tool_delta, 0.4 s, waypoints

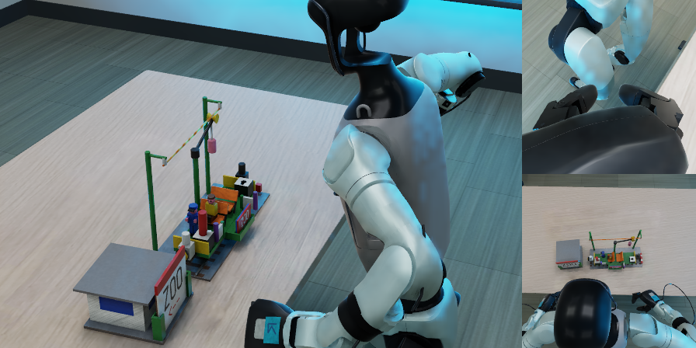R 199 800 1270, 13 76 -64, -98 -1 -20, 25, tips -11 65 126, -10 98 124, -47 42 56. L 49 801 938, 40 57 72, -88 0 48, 32, tips 12 59 127, 12 99 130, 46 40 54. Camera 861, 0 50 87, 100 0 0

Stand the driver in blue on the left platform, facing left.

done
